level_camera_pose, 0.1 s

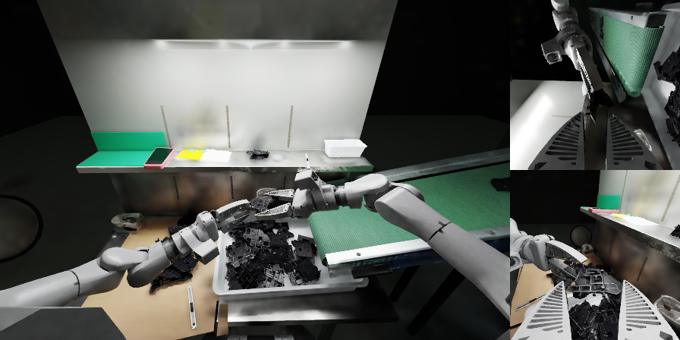R 32 460 545, -85 42 33, 33 -8 94, 96. L -32 465 536, 81 -10 58, 10 99 4, 39. Base. Camera 759, 0 51 86, 100 0 0
R508615386415542533533492594096 L492616384581490558510599504039 B500500500

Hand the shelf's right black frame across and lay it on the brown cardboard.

R508616386416542533533492594089 L493616385581490558510599504041
